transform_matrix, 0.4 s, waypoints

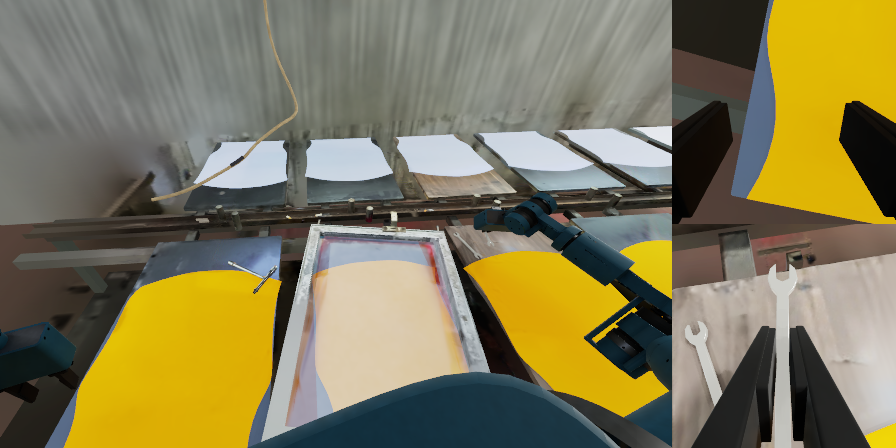R 581 -751 62, 56 -26 -78, -43 -90 0, 7. L 452 414 106, 0 0 -100, 2 -100 0, 58. Base. Head -20 40. Camera 54 -19 698, 72 -26 -64, -34 -94 0
right matrix: 0.709 -0.426 0.562 0.581 -0.337 -0.905 -0.261 -0.751 0.619 -0.005 -0.785 0.062; gripper: 0.007
left matrix: 1.000 0.017 0.001 0.452 0.017 -1.000 0.000 0.414 0.001 0.001 -1.000 0.106; gripper: 0.058
base: 0.000 0.000 0.000
head: -0.348 0.695

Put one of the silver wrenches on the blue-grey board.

right matrix: 0.783 -0.204 0.588 0.597 -0.177 -0.979 -0.104 -0.581 0.597 -0.023 -0.802 0.118; gripper: 0.000
left matrix: 1.000 0.024 -0.002 0.452 0.024 -1.000 -0.003 0.413 -0.002 0.003 -1.000 0.106
base: 0.000 0.000 -0.001
head: -0.345 0.696
